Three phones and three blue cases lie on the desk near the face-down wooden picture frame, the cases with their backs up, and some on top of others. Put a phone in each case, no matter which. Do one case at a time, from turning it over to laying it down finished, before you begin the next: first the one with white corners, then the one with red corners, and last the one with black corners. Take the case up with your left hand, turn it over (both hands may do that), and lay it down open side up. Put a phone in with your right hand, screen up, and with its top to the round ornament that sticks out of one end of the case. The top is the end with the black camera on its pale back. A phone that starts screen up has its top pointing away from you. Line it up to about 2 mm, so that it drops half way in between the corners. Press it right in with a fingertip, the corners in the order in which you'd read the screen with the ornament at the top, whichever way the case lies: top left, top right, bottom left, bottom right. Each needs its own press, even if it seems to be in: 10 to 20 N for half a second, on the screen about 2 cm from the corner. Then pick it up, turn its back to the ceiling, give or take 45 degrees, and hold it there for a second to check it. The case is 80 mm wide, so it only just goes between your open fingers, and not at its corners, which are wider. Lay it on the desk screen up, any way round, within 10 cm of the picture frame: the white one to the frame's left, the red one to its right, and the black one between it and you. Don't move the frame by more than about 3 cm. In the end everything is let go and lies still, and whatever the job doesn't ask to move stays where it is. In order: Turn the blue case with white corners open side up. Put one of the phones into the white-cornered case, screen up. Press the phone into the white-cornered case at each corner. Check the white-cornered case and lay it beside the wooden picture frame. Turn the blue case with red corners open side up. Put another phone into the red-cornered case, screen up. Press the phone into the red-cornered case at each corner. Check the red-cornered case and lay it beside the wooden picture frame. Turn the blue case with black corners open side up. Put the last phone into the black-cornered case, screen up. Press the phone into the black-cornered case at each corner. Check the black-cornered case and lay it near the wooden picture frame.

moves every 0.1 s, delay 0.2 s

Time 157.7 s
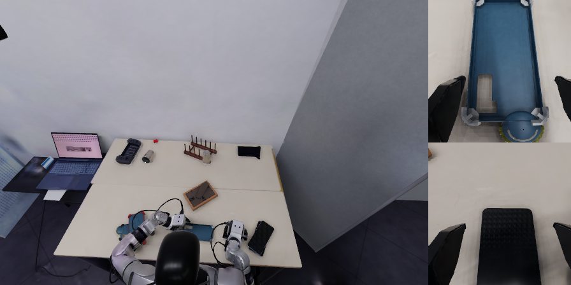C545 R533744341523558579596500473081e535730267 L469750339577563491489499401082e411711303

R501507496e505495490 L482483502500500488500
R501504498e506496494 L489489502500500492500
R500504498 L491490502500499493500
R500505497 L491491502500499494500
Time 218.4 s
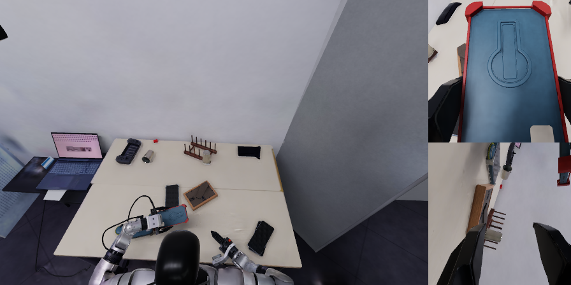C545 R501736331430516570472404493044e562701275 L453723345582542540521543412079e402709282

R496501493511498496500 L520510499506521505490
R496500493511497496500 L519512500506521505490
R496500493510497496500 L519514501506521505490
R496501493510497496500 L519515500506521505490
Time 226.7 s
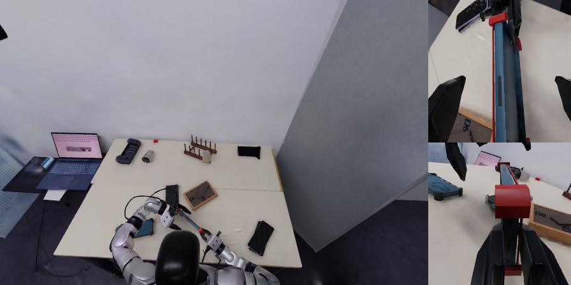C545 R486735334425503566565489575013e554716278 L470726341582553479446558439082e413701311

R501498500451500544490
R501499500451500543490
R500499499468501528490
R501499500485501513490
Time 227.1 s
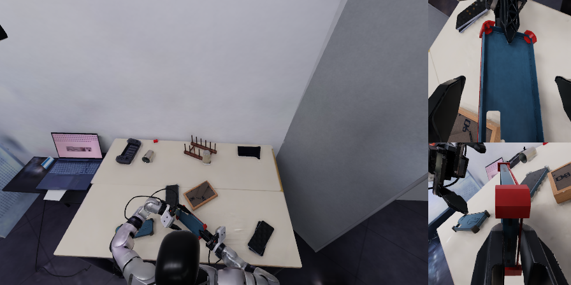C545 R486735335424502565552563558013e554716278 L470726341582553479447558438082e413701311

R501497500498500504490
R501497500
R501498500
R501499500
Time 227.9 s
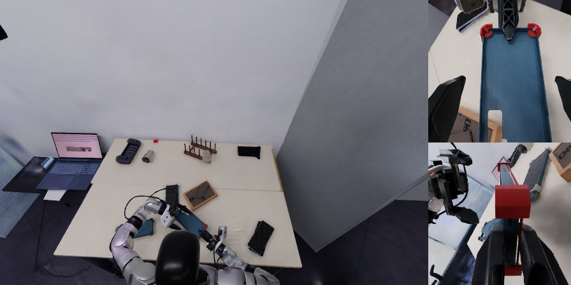C545 R486735334424501565538582543013e554716277 L470726341582553479447558439082e413701311

hold
hold
L501502500502500498500
L502505499504499497500
L503508498506498497500
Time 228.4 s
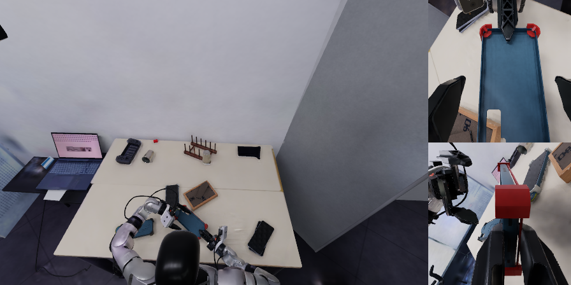C545 R486735334424501565538582543013e554716277 L470726341582553479447559439082e413701310

L503509497507499498500
L504508496508499497500
L504508498507499498500
L503508498506500498500
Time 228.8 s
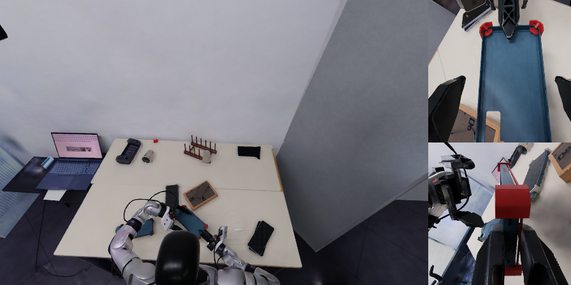C545 R487735334424501565538582543013e554716277 L471728340585550485452565441082e412703309

L504508500505500499500
L504509499504500498500
L504509500504500499500
L504509501
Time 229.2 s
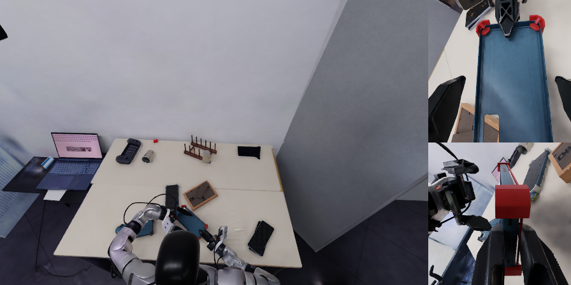C545 R487735334424501565538582543013e554716277 L472731340587548489454570445082e411704308

L504509502
L503509502
L503508502
L504506503
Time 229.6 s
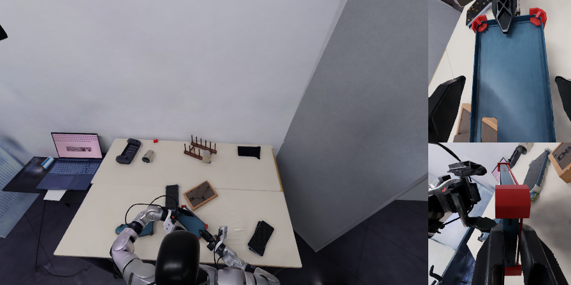C545 R487735334424501565538582543013e554716277 L473733341587548491455572447082e413706308

L504504503
L503501502499500501500
L503502501497500503500
L504502501494500505500
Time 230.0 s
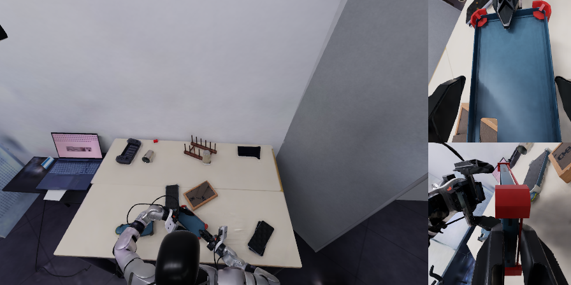C545 R487735334424501566538582543013e554716277 L474734342587548491455572447082e414707309

L504503501493501506500
L505503501492501506500
L504503501491501505500
L503503501491500506500
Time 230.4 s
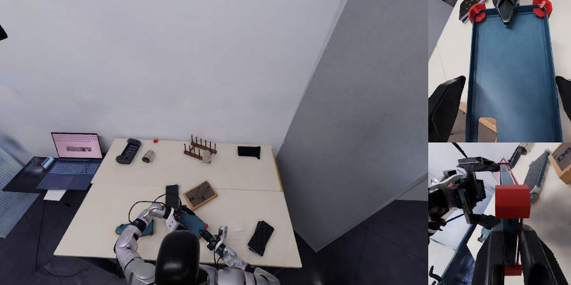C545 R487735335425500566538582543013e554716277 L475735343584553488451566443082e415706311

L503502500494500503500
L502501499497500502500
L502501499
L502500499
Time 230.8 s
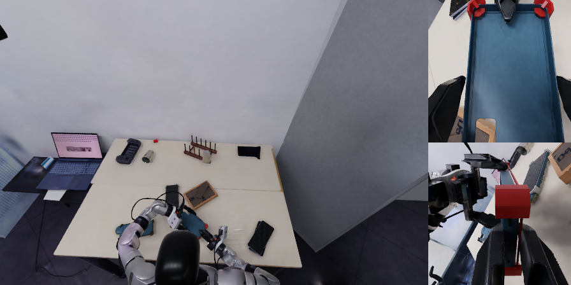C545 R487735335425500566538582543013e554716277 L475736344581556484447558438082e417705313

L502500499
L502500499
L502499499
L502499499
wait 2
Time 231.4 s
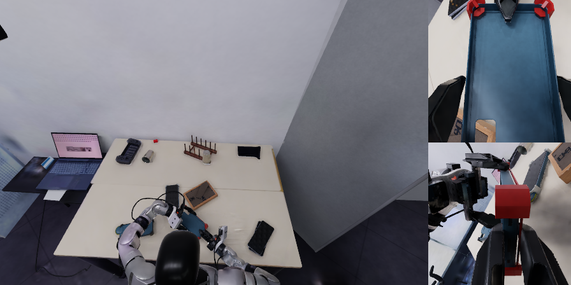C545 R487735334425501566538582543013e554716277 L476736344580557483447557438082e417705313

hold
L501500500500500499482
L501500500500500499482
L501499501500500499486
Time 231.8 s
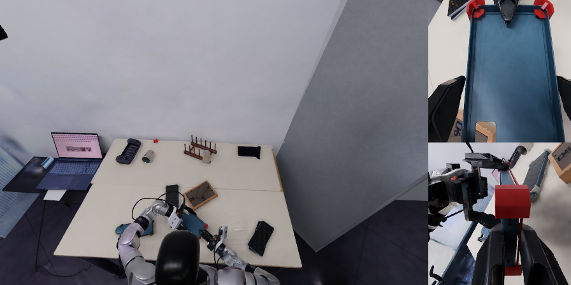C545 R487735335425501566538582543013e554716277 L476736343580557483446557438081e417705313

L500499500500500499486
L500499500500500499486
hold
hold
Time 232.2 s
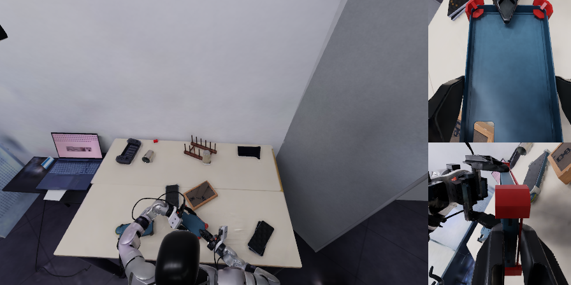C545 R487735335425501566538582543013e554716277 L476736343580557483446557438079e417705313

hold
hold
R499500500499500500527
R499500500500500500527
R501499501500501500520
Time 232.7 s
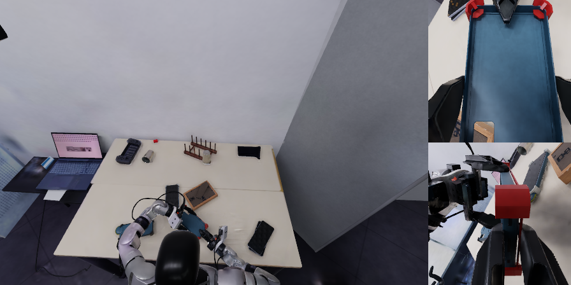C545 R487735334424501565538582543016e554716277 L476736343581556483447557438079e417705313

R502498502 L499503500
R501498502 L499503500
R501499501 L498503500
L498503500
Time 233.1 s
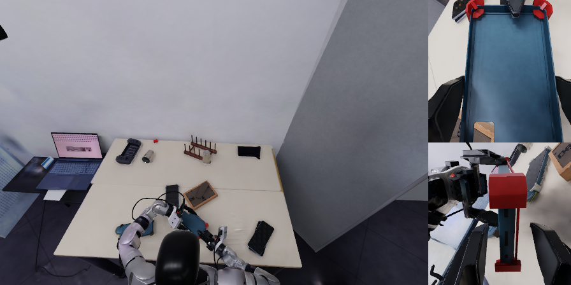C545 R486735334424501565538582543039e554716277 L476735344582555483448558438079e417705313

R509499493 L499502500
R518500485
R527498479501500500540 L500501499498498501490
R529496477501501500540 L501501499497496501490
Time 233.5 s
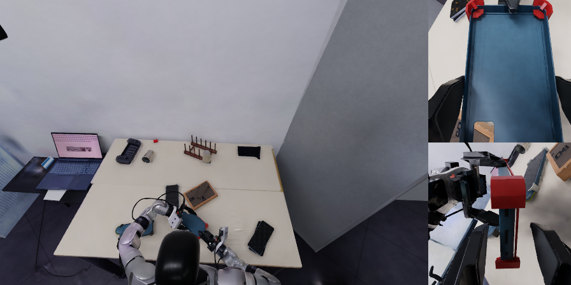C545 R488736333425502566539582542039e555714276 L476736344581556483447558438079e417705313

R523496483501501501529 L502500498497496500490
R523497488501504499510 L503500498495495500490
R528499491501508497500 L504500498492493500490
R533501496500514493500 L505500497490490500490
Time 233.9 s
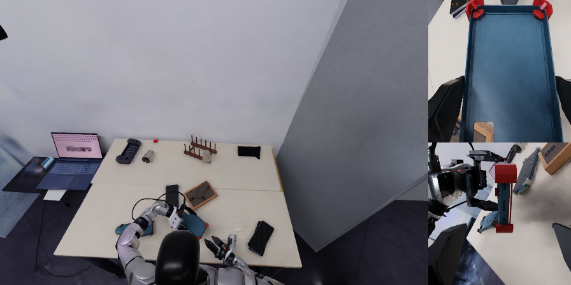C545 R498736325426503567540582542080e559706269 L476736343581556484449555434079e416705312

R532501503499518491500 L505500497489489499490
R531502507499520489500 L505501497489489500490
R530502507499519488500 L506501497488489500490
R531504507499518487500 L506503497488489502490
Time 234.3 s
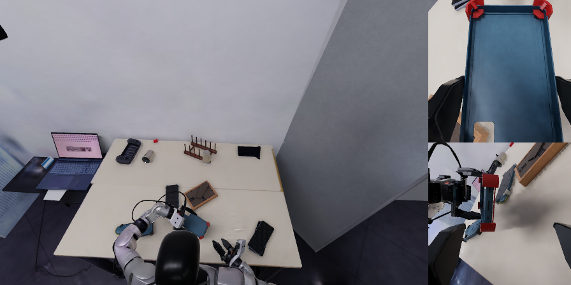C545 R509736324439510579553578532081e561701265 L478736343582556487456547424079e414704311

R532504506498518486500 L506505496488489502490
R532504506497518485500 L505507496488489503490
R533504505497517484500 L505507497488489503490
R533504505496516484500 L505510496488490504490
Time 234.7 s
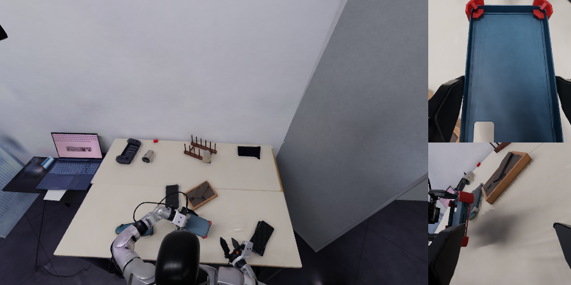C545 R520738326461520590571569514081e561698262 L480738342582557490465535413079e413704310

R534505505496516484500 L505511497489490505490
R534505505494516484500 L506511497489491506490
R534505505493516484500 L506512496489491506490
R535506504491515484500 L506514496490491507490
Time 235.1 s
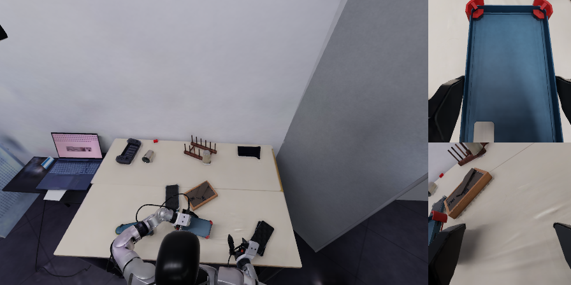C545 R532740328486531594583555495081e561696262 L481742341579561492475521406079e413704310

R535507504490515484500 L505516496490492508490
R535507504489515485500 L505517496491493507490
R535506505489515486500 L504518497492494506490
R536507504487515487500 L503518498494495505490
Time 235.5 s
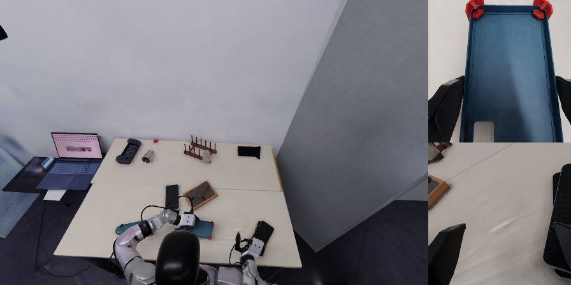C545 R544742330511541591589537473081e562694264 L483747339574567493483508402079e415704312

R535507503486515489500 L501517499496496504490
R525506501489511492500 L500511500498497502490
R521505500491509494500 L500510500
R520505501492508495500 L500509500
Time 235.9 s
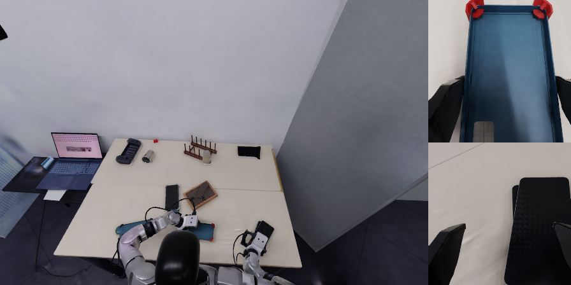C545 R555743331532550580587519454081e563692268 L484752338570570492488500401079e418706313

R521504502492508494500 L501508500
R520503501493508495500 L501506500500500500490
R514502500495505496500 L501505500
R512501500496504496500 L500504500
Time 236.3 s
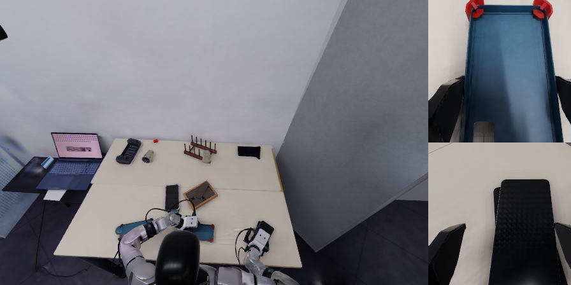C545 R560744332541556573583511445081e563691271 L484755338570570492490498401079e418707313

R513501501496504496500 L500504499
R514501502496505496500 L501505499
R514501502496505496500 L501505499
R514500501496505496500 L501505500
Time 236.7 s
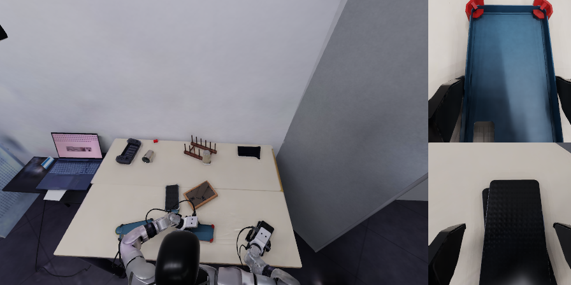C545 R563745332545558568581506441081e563691272 L484756338570571492490498400079e419708313

R511500500497504497500 L501504500
R508500500498502497500 L501502499
R506499501 L500502499
R506498501 L500502499
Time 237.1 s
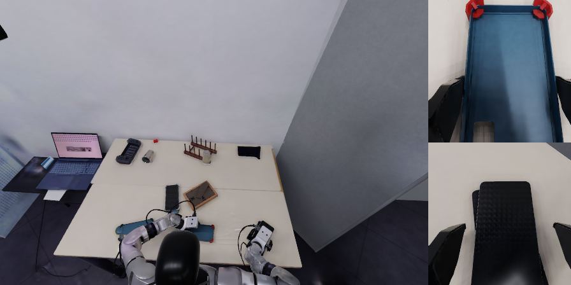C545 R566746332549560563578502438081e563691273 L484757339570570492490498401079e419709313

R505498501
R505498502e500502497
R504499501
R503499501
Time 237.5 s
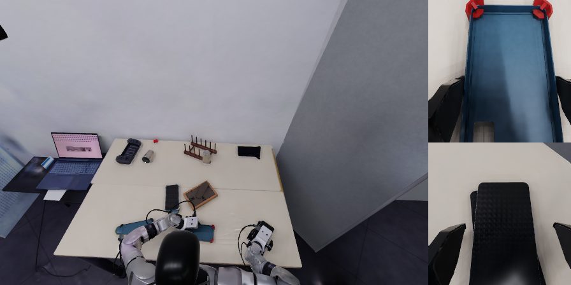C545 R566746332550560563578501438081e563691273 L484757338571570492490499401079e419709312

R501499501
hold
hold
hold
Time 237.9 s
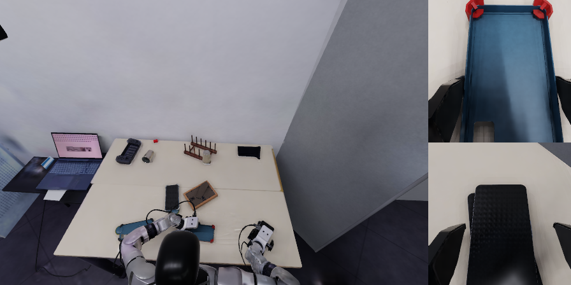C545 R567746332551559563578500437081e563691272 L484758338571570492490499401079e419709312

hold
hold
hold
L499500500500500501514
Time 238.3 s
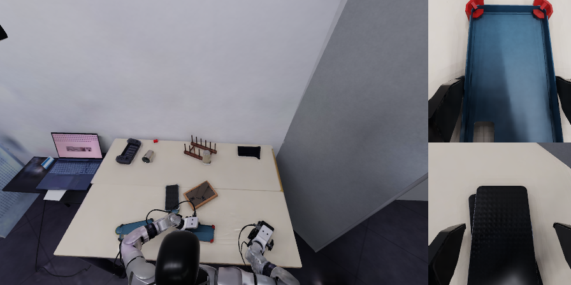C545 R567745332551559563578500437081e563691272 L484758338571570492490499401079e419709312

L499500499
L500500499
L503496500
L502497501
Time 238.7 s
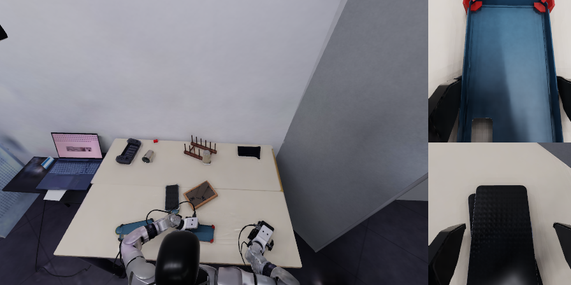C545 R567745332551559563578500437081e563691272 L483759338569572492490498401082e419709312

L502497501
R500502502 L501493501
R501504504 L501490501
R501504504 L498485501500500499500
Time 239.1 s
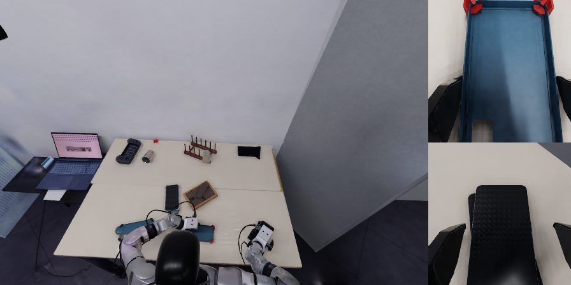C545 R567746332551559563578500437081e563692272 L484758338570571492489499401082e419709312

R501503503500500500500 L496482501
R500502503 L488480501499500494500
R499502503 L481479500498500491500
R499503503 L473479501498500487500
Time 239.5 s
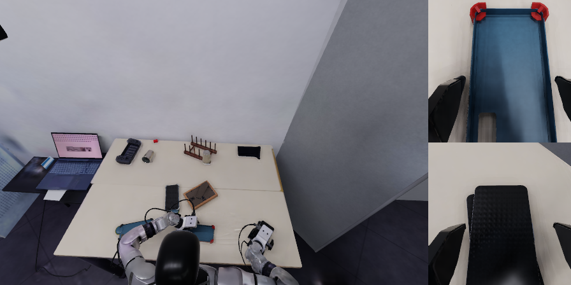C545 R568747333551559562577500437081e563693272 L482754339570571492489500401082e417707312

R500503503501500500500 L469479501498501485500
R500502502 L474484503499500487500
L477485503500500488500
R499500502 L478486503500500489500
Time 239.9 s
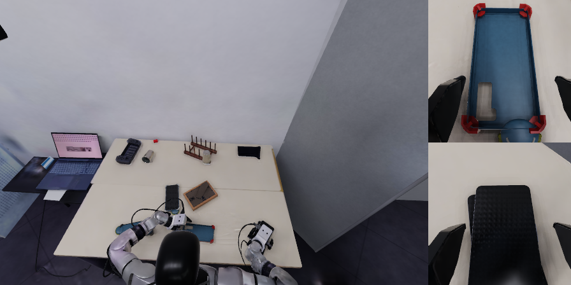C545 R568748334552559563577500436081e563695273 L472748338578561490489498401082e410705306

R499500503 L477487503499499491500
R499501503 L481489503499499492500
R500501501 L488492503499499494500
R500501501 L489494503500499495500
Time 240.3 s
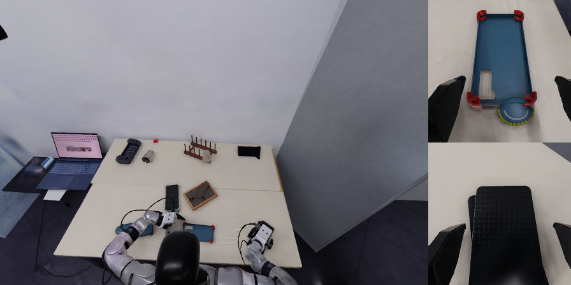C545 R568748334552558563577500436081e563696273 L464744339585552489488499401082e408704303

R500501502 L489495502500499496500
R500502502 L490495501499499496500
R499502502 L490495502499499496500
R499501502 L490495502499498496500
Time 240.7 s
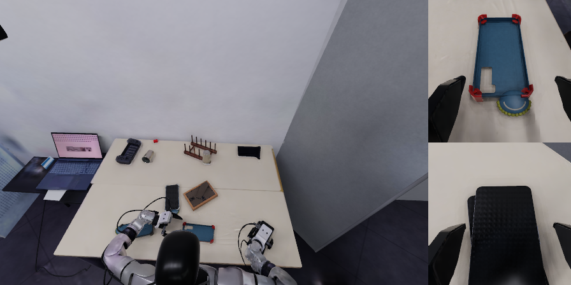C545 R568748335552558563577500436081e563696273 L461743339587547489488499401082e407705302

R500501502501500499500 L490496502499498496500
R500502502 L491496501499499497500
L493497502
L497498501
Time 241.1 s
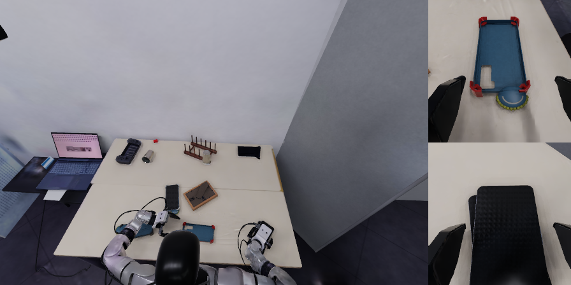C545 R568749335552558563577501436081e563697273 L458742339589544489488499401082e407705302

L498498502
L499499502
L499499502
L499498501
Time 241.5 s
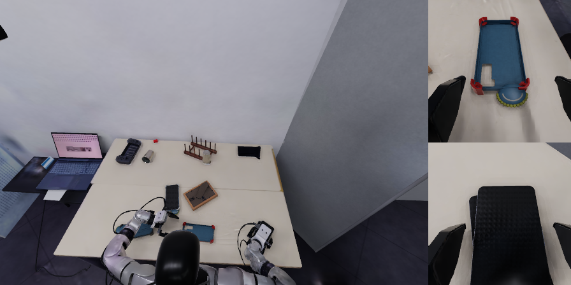C545 R568749336552557563577500436081e562698273 L457741339589544488487499401082e407705302

hold
hold
hold
hold
